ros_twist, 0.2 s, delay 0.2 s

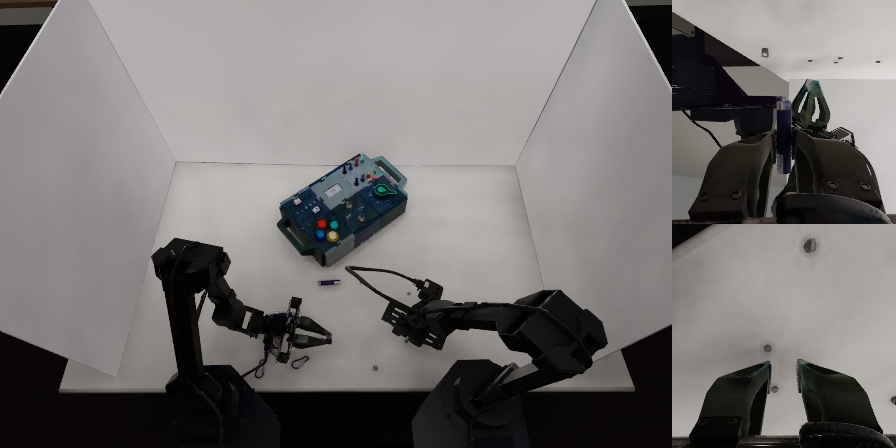R 159 -154 53, 8 12 -99, 50 86 15, 20. L 142 42 107, -18 -95 -26, 98 -18 -2, 12. Camera -127 5 1078, 51 0 -86, -3 -100 -2

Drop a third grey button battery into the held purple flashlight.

right_twist: {linear: {x: 0.005, y: 0.001, z: -0.027}, angular: {x: 0.00, y: 0.01, z: -0.01}}
right_gripper: {position: 0.021}
left_twist: {linear: {x: 0.000, y: 0.000, z: 0.000}, angular: {x: 0.00, y: 0.00, z: 0.00}}
left_gripper: {position: 0.000}
